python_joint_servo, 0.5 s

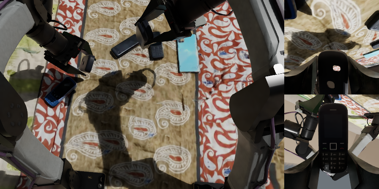R joints 16 125 132 -89 -48 71, 362 29 252, -12 73 -67, -81 -47 -36, 48. L joints 10 110 89 -68 15 -51, 349 221 95, 6 -25 -97, 87 -47 17, 53. Camera 57 -2 646, 35 6 -94, 8 -100 -4
right.servo_j([0.282, 2.187, 2.303, -1.557, -0.830, 1.236])
right.gripper.move(0.048)
left.servo_j([0.176, 1.928, 1.548, -1.180, 0.261, -0.886])
left.gripper.move(0.053)

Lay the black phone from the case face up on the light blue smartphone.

right.servo_j([0.267, 2.101, 2.065, -1.293, -0.473, 0.930])
right.gripper.move(0.003)
left.servo_j([0.209, 1.905, 1.558, -0.975, 0.195, -0.577])
left.gripper.move(0.013)
